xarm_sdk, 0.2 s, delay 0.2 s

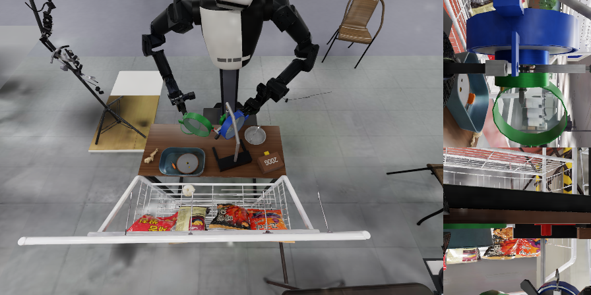R 262 -277 16, 90 43 0, 0 1 100, 18. L 391 22 169, 68 -73 -5, -73 -68 0, 11. Camera 955 -73 953, -46 1 -89, 3 100 0
right.set_servo_cartesian([262.1, -276.5, 16.4, 90.2, 0.9, 115.3])
right.set_gripper_position(171)
left.set_servo_cartesian([391.1, 22.1, 169.0, -177.1, -87.1, -49.8])
left.set_gripper_position(104)

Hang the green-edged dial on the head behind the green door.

right.set_servo_cartesian([255.6, -256.5, 18.9, 89.9, -0.1, 91.4])
right.set_gripper_position(166)
left.set_servo_cartesian([391.3, 22.2, 169.0, -176.4, -87.1, -50.6])
left.set_gripper_position(0)
